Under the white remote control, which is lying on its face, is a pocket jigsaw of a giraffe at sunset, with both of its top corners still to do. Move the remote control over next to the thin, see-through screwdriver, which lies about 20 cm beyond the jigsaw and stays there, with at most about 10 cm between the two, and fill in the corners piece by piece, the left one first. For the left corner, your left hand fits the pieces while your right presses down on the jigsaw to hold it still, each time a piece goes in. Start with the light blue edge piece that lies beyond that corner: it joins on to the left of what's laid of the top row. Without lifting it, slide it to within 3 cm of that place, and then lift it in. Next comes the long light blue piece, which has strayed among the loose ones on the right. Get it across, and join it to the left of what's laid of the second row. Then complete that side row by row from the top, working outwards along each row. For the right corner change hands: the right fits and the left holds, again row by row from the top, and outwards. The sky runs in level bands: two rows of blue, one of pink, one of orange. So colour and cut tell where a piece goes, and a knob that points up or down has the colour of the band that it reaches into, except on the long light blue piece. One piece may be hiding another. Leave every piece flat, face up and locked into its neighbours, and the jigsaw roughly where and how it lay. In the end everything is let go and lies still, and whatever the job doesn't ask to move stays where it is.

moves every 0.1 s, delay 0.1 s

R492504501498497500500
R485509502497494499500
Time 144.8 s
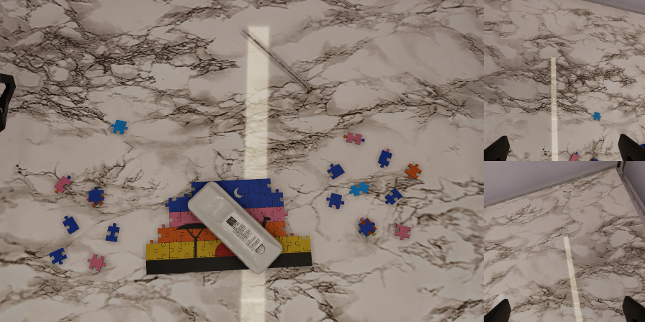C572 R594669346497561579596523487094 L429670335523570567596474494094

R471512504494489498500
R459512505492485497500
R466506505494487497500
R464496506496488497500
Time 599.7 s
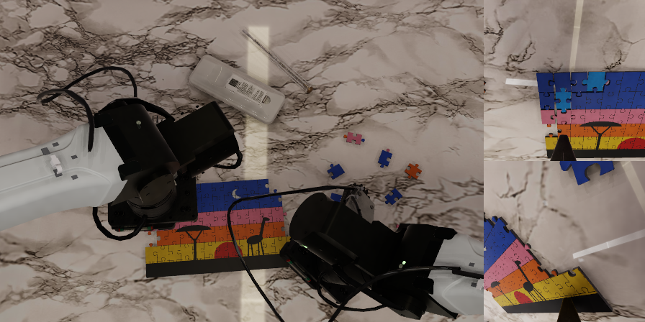C572 R520711293456588520569547445000 L479705304499600499600501507000

R510506502499502495500 L501496500
R510506502499502495500
R510506502499502495500
R510507502499502495500
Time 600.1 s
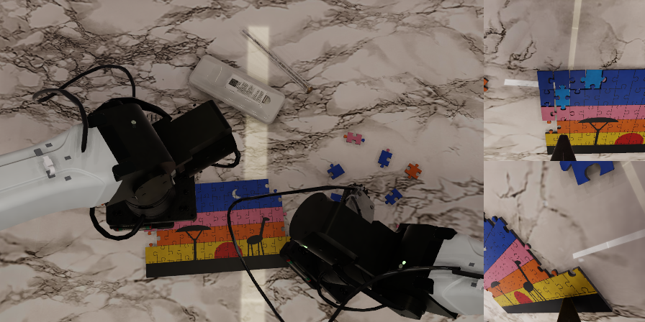C572 R520711293456588520569547445000 L479704304500600500600500507000

R510506502499502495500 L499493500
R510506502499502495500 L498486499
R510506502499502495500 L498494499
R510506502499502495500 L500500499
R510506502499502495500 L501507500
R510506502499502495500 L501512500
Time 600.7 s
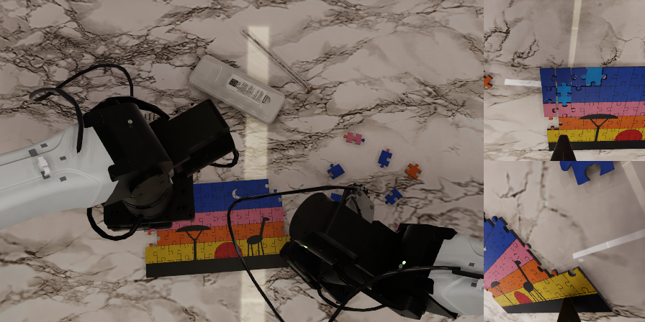C572 R520711293456588520569547445000 L479702304500600500600500507000

R510506502499502495500 L501514500
R510506502499502495500 L501515501
R510506502499502495500 L502516501
R510506502499502495500 L501515501
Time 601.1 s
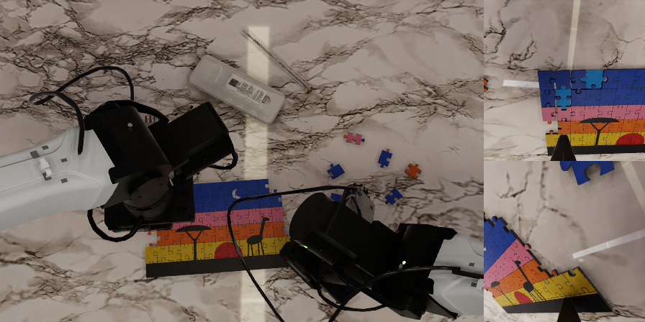C572 R520711293456588520569547445000 L479704304501600501600499507000

R510506502499502495500 L500516500
R510506502499502495500 L499518500
R510506502499502495500 L499517499498501503500
R510506502499502495500 L499516499498500503500
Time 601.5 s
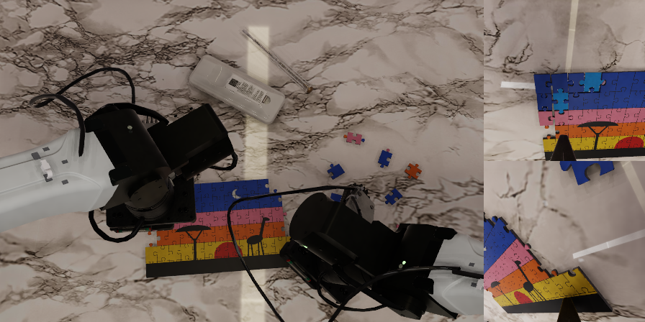C572 R520711293456588520569547445000 L479706305502600501600498507000

R510507502499502495500 L499514499498500503500
R510506502499502495500 L499513500498500503500
R510506502499502495500 L499513499498500503500
R510506502499502495500 L499513499498500503500
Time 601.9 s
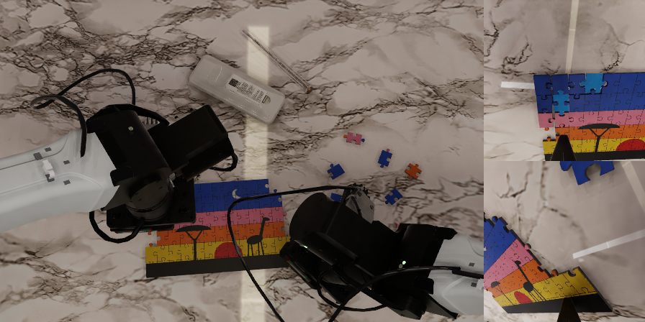C572 R520711293456588520569547445000 L479706305502600501600498507000

R510506502499502495500 L499511499
R510506502499502495500 L500505500
R510506502499502495500
R510506502499502495500
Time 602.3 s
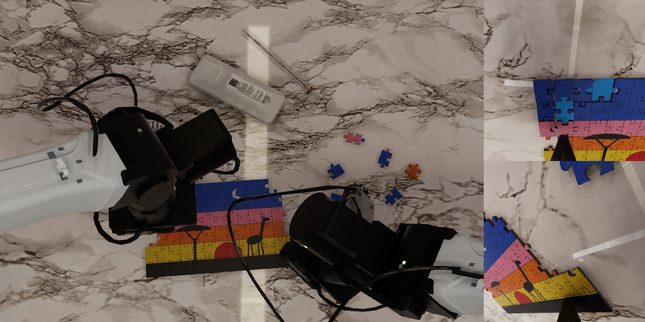C572 R520711293456588520569547445000 L479709304499600500600501507000

R510507502499502495500
R510506502499502495500
R510506502499502495500
R510506502499502495500
R510507502499502495500 L501501500
R510506502499502495500 L501504500
R510506502499502495500 L501506500
R510506502499502495500 L500508500
R510506502499502495500 L499509499
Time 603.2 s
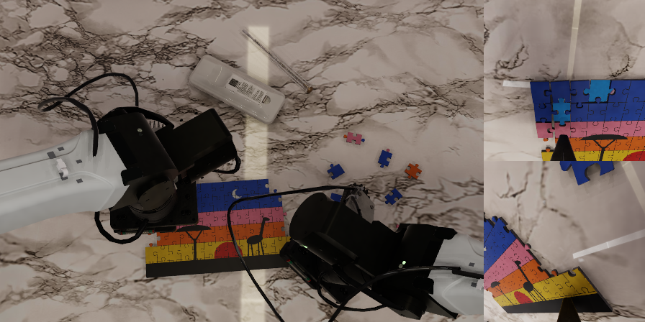C572 R520711293456588520569547445000 L480709305500600500600500507000

R510507502499502495500 L497509498
R510506502499502495500 L496508497
R510506502499502495500 L496508497
R510506502499502495500 L496507497
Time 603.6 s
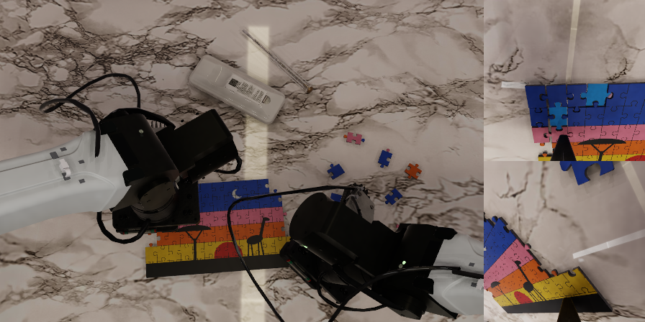C572 R520711293456588520569547445000 L480710305501600501600499507000

R510506502499502495500 L496506497
R510506502499502495500 L496506497
R510506502499502495500 L495506497
R510506502499502495500 L496505497
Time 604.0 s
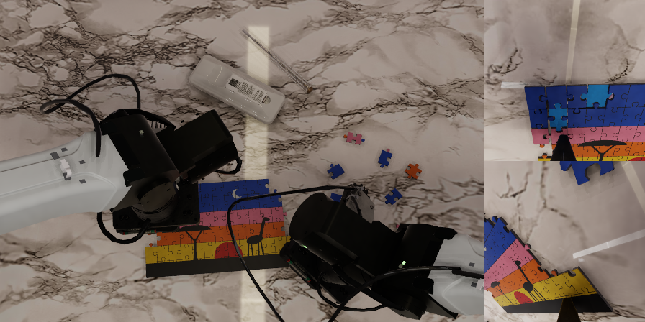C572 R520711293456588520569547445000 L480711305500600500600500507000

R510506502499502495500 L497503498
R510506502499502495500
R510506502499502495500
R510506502499502495500
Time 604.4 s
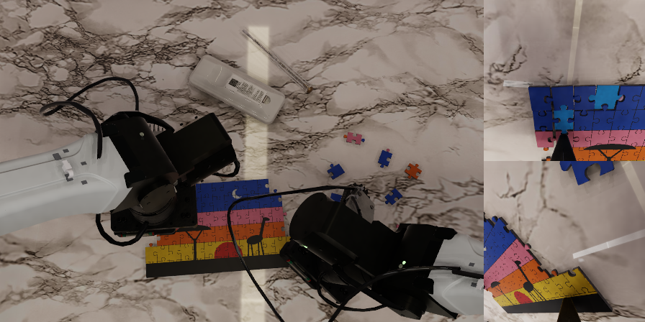C572 R520711293456588520569547445000 L479712304499600500600501507000

R510506502499502495500
R510506502499502495500
R510506502499502495500
R510507502499502495500
R510506502499502495500
R510506502499502495500 L500499501
R510506502499502495500 L500497501
R510507502499502495500 L500493502
R510506502499502495500 L500493501
R510506502499502495500 L500494501
R510506502499502495500 L501483501
R510506502499502495500 L501472501
R510506502499502495500 L501463501
R510506502499502495500 L503456502
R510506502499502495500 L501460502
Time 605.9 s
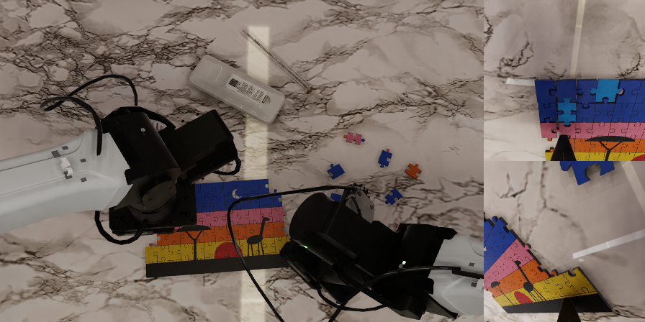C572 R520711293456588520569547445000 L479708304497600498600503507000

R510506502499502495500 L500464501502500498500
R510506502499502495500 L500475501502500497500
R510507502499502495500 L502483502502500497500
R510507502499502495500 L504487503502500497500
